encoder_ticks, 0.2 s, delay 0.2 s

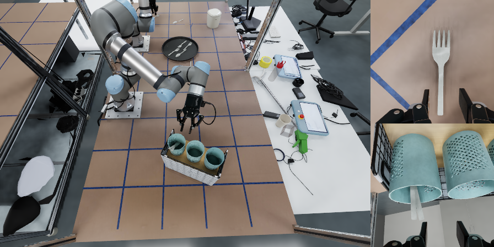R joints 57 -79 105 -138 -145 -109, 445 -764 333, -28 -80 -53, 92 -38 9, 40. L joints -2 -106 -121 -43 90 40, 150 854 50, 0 0 -100, 74 -67 0, 40. Camera 427 -1104 1022, 2 48 -88, 100 -4 0
2700,1154,3239,483,399,811,40,2024,845,674,1558,3068,2501,40

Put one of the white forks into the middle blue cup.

2844,1233,3151,535,497,999,40,2024,845,674,1558,3068,2501,40
